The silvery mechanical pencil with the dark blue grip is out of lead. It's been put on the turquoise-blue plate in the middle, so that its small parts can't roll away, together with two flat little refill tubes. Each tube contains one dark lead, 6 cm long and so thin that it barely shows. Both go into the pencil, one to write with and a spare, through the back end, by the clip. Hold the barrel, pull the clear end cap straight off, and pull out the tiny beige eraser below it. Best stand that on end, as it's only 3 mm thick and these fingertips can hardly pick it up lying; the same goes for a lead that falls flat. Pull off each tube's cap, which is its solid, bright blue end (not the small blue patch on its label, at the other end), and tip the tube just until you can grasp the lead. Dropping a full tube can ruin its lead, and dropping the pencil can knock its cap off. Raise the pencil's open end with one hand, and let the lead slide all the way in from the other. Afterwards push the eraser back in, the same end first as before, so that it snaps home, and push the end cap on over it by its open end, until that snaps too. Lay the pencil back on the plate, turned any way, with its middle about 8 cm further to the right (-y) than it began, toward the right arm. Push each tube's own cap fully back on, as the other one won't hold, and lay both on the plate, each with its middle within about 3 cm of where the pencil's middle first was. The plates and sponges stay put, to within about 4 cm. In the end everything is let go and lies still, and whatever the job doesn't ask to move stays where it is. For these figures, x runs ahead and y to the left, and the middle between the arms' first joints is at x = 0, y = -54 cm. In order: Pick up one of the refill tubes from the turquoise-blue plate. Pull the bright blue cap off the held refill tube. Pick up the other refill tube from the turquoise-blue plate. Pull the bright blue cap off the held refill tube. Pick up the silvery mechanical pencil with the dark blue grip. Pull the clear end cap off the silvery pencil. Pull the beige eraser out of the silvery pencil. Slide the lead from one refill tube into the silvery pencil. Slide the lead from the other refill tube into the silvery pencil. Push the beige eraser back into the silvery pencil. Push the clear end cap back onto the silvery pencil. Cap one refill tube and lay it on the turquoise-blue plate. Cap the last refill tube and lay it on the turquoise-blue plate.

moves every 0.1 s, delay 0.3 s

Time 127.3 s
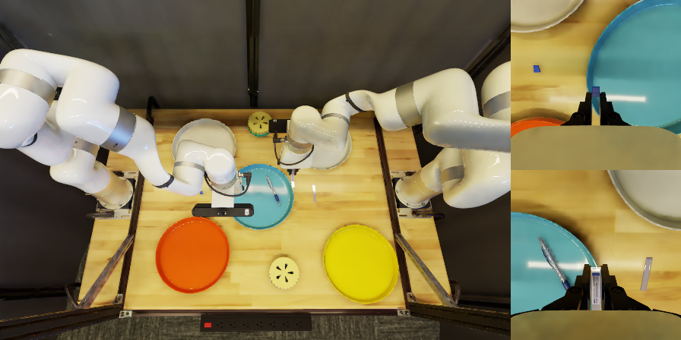C568 R528729342501599490400501498010 L483733319499600503600501501009

R475497493 L547486498
R485500490 L536492503
R491500491 L529496507
R496500494 L517500507
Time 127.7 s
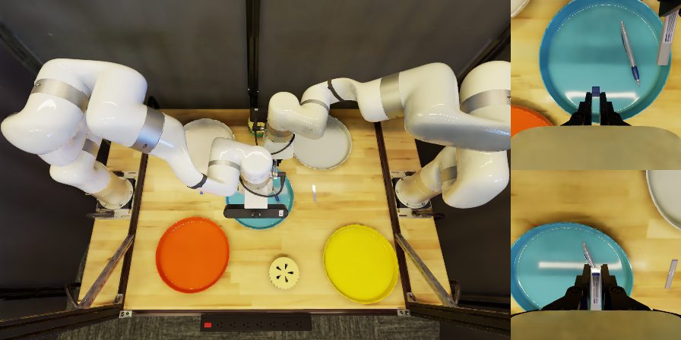C568 R515724343500599490400500499010 L505725317499600503600501501009

R499500496 L511501504
L505501502
hold
hold
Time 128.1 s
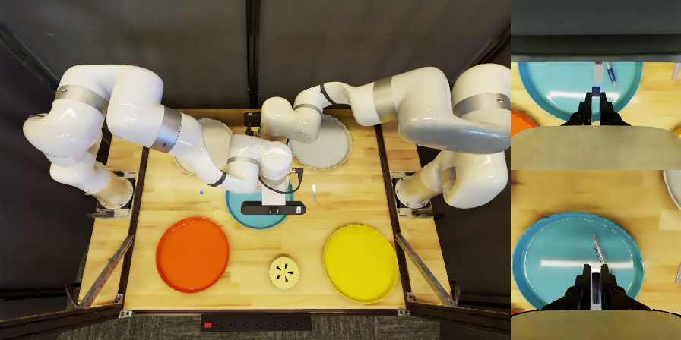C568 R513724340500599490400499499010 L513725319500600503600500501009

hold
R501501499
R502502498
R501501498
hold
R500500498
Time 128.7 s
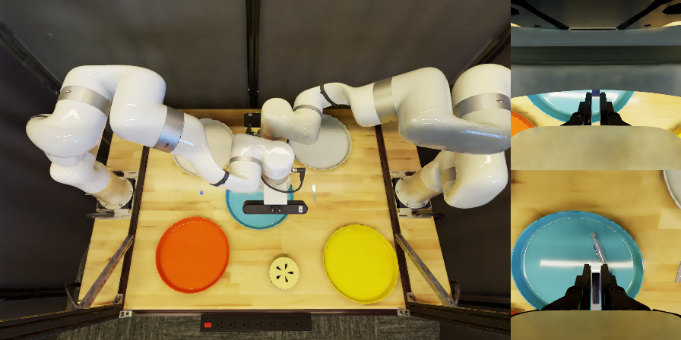C568 R513725339500599490400500499010 L513725319500600503600500501009

R500500498
hold
hold
hold
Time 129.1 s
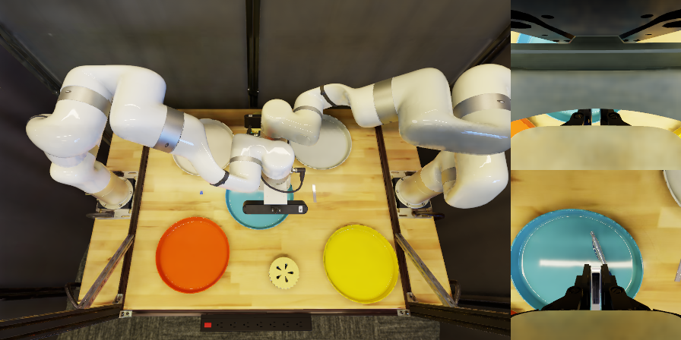C568 R513725339500599490400500499010 L513725319500600503600500501009

hold
R499499499
R499499499
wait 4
R500499499
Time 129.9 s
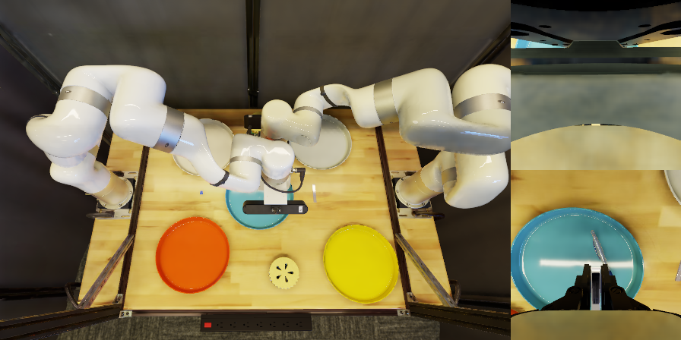C568 R513725338500600490400500499010 L513725319500600503600500501009

R500500499
R500500497
R500500495
R500500496
R500500497
R500500498
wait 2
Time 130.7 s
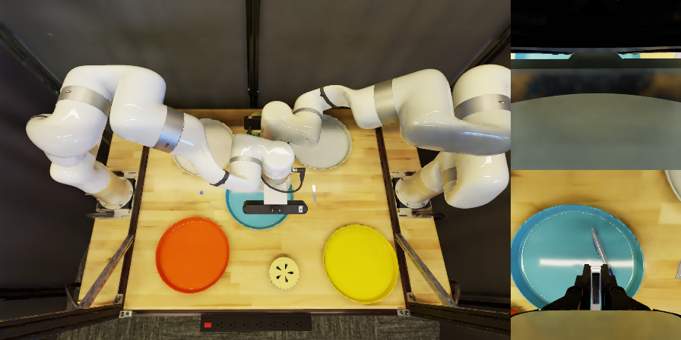C568 R513725337500600490400500499010 L513725319500600503600500501009

hold
hold
L500499501500500500514
L500499501500500500511
L500500501500500500508
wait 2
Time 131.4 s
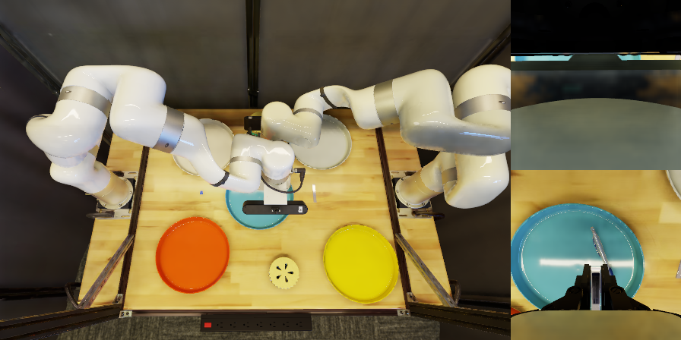C568 R513725337500600490400500498010 L513725320500600503600500501018

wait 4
L499500496
L499500493
L488500490
L478499489
R498504499 L462501492
